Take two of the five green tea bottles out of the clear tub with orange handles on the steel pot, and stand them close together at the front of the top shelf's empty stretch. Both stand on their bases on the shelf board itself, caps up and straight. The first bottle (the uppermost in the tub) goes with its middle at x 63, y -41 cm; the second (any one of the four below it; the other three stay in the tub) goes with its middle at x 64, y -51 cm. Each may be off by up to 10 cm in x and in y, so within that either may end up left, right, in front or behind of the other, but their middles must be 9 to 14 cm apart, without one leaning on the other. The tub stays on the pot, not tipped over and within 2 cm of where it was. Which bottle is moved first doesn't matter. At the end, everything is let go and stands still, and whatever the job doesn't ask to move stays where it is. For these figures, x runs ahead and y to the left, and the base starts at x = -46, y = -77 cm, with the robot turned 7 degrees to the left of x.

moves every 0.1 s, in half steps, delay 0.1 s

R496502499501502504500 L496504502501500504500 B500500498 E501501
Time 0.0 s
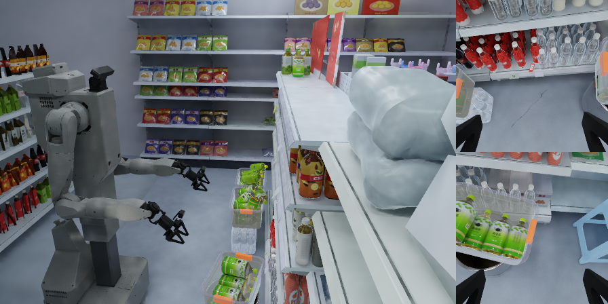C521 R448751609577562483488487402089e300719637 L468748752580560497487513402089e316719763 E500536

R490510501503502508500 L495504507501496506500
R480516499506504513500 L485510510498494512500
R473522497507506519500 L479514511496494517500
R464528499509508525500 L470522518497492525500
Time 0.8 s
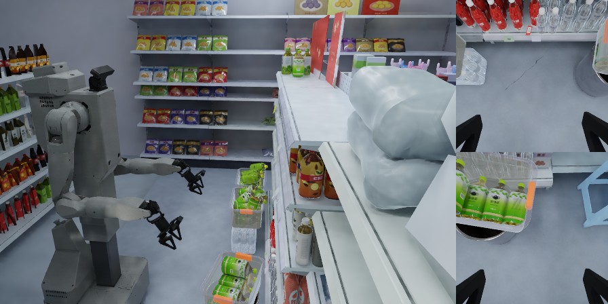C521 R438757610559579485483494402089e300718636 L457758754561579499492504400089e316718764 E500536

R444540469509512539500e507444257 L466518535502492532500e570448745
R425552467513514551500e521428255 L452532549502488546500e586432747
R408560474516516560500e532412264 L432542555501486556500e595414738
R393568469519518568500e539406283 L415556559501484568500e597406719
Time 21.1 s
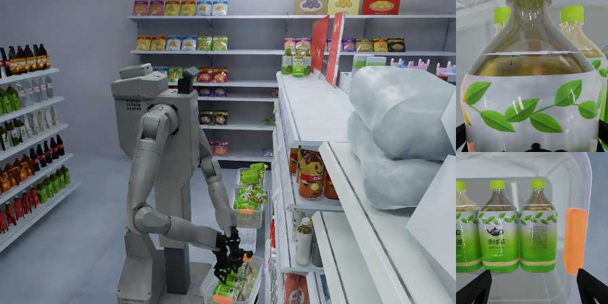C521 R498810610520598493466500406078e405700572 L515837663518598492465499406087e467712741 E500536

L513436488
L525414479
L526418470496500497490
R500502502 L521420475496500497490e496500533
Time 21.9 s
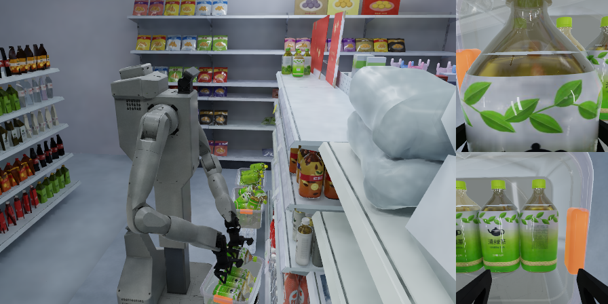C521 R498811610520598493466501406079e405701574 L515815665518598493465500406087e466711757 E500536

R515520540500498498506e506528544 L521444538494498487490
R517524550e509532551 L527458551496496484490e476494562
R517530556 L532464560495496480490e468492565
R517536564 L524462559491494479490
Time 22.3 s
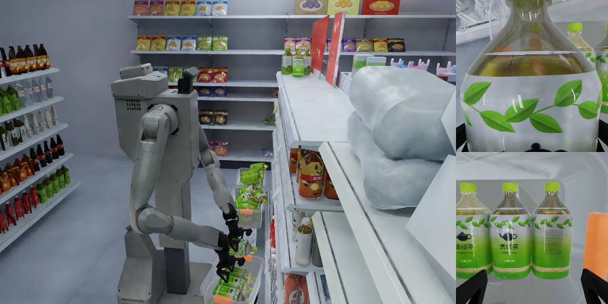C521 R501815617521598493467500406086e407706581 L517808675526596492466501406087e463709769 E500536

R514522547 L511474535492498487490
R522518542 L515474538494498487490
R522524546 L526464543493496481490
R525534551e523530566 L533456554491496475490e468482561
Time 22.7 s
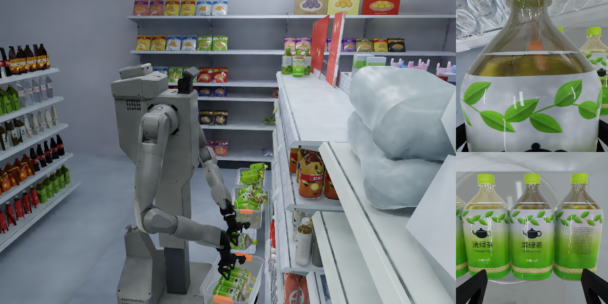C521 R503820627520598494467501406086e411710589 L516806686534594490469501405087e457706780 E500536

R519522550e511524555 L530468543494496483490e469490540
R513522557 L523474549496494484490
R513528557 L517470550494496483490
R515538554 L523458553491496477490
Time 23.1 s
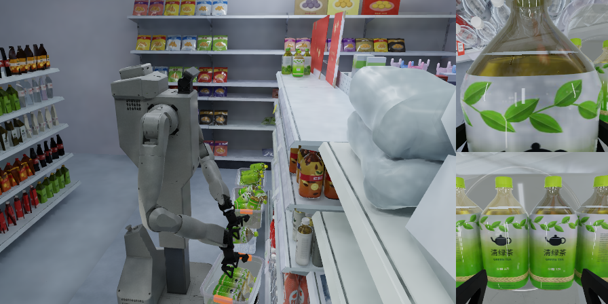C521 R507825637521598493467501406086e414714599 L519803698543590488472501404087e452703790 E500536

R520520542 L527464539495496480490
R521522540 L532466548495496480490e474484536
R518534532e523512551 L534462548493496479490e470482536
R511544523e523512553 L528460547491496479490
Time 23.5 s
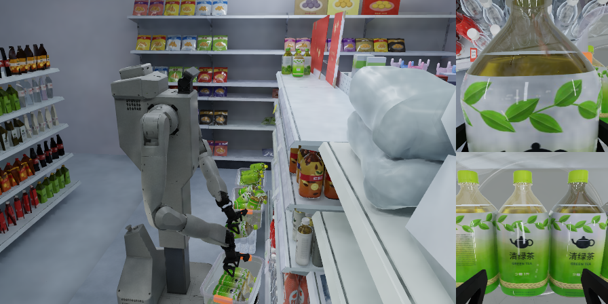C521 R510831645521598493468500405086e419716608 L521799709553583486474500404087e447698799 E500536

R507528523 L518472532496498486490
R501528522 L521476521496498488490
R505532507 L529470508494498487490
R506532497 L532466500494498487490
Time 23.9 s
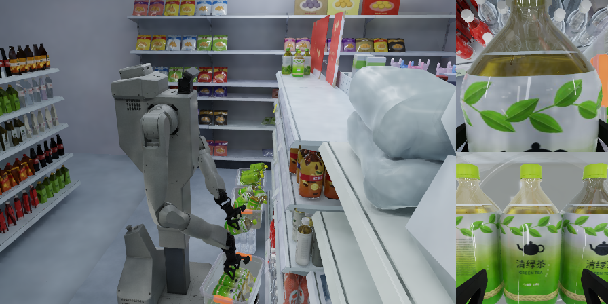C521 R510838649520598494467501406086e423717614 L520799718556582486475501403087e444695804 E500536

R506526499 L530468500496498486490
R504522501 L530470500496498488490e490500503
R504516501 L528472498496498488490e490502503
R505514505 L523474493497500490490
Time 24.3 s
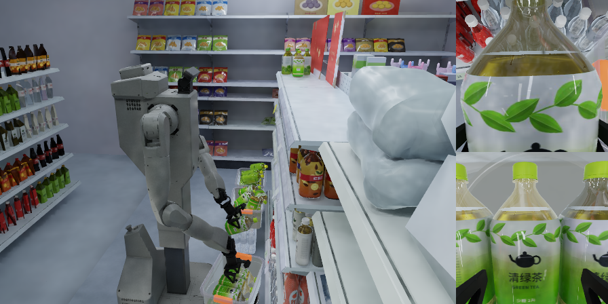C521 R510842647520598493467500406086e426717617 L521798720558580486476501403087e443694805 E500536

R504514503 L521476487495500493490
R502516500 L524474485495500493490
R502516500 L526474486497500492490
R502510502 L526472486497500490490
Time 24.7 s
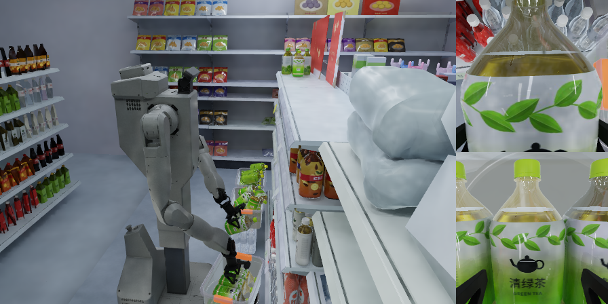C521 R510844648520598493467500406086e427717618 L520798719558580486476500403087e442694805 E500536

R504504501 L525478489497500492490
R504502501 L520486495
R504500501 L510496499
R504502501
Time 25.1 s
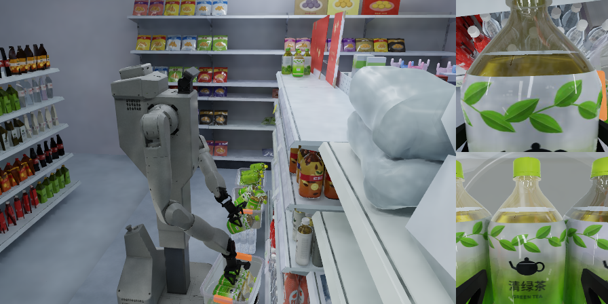C521 R511845648520598493467500406086e428717619 L524794718561578485476500403087e443694805 E500536

L496502501
L498502500
hold
L498504500
L498504500
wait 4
R498504502
R495508505
R491514507
R491516509
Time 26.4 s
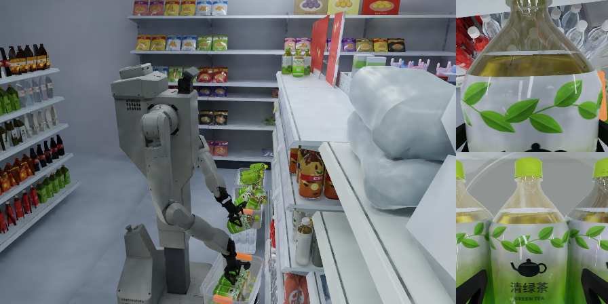C521 R511846648521598493467500406086e428717620 L524794718561578484476500403087e443694805 E500536

R493514507
R497512506
R499514504
R499516504
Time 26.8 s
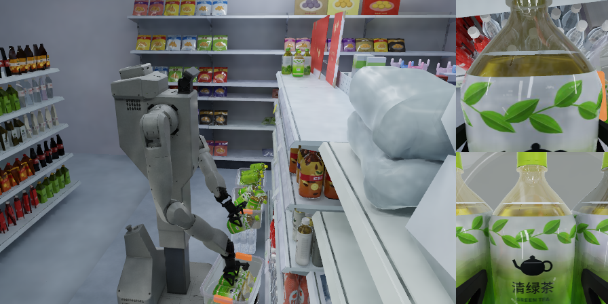C521 R509848650521598493467500406086e429717622 L524794718561578484476500403087e443694805 E500536

R496514502
R498510502
R500506500
hold
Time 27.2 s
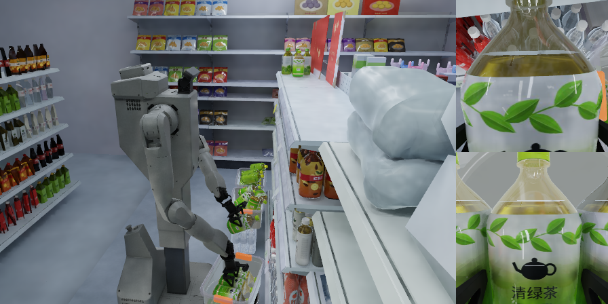C521 R509850650520598493467500406086e431717623 L524794718561578485476500403087e443694805 E500536

hold
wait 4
R500506500
R500508500
R500510500
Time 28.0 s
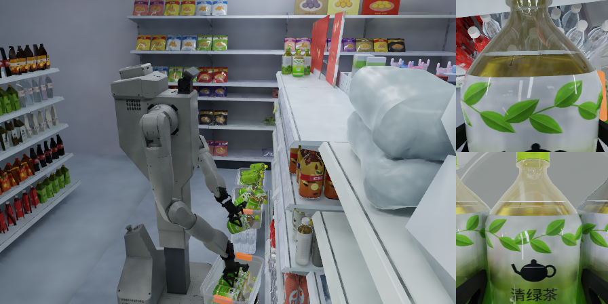C521 R509851650520598493467500406086e431717624 L524795718561578485476500403087e443694805 E500536

R500510502
R500512502
R500512500
R500510500
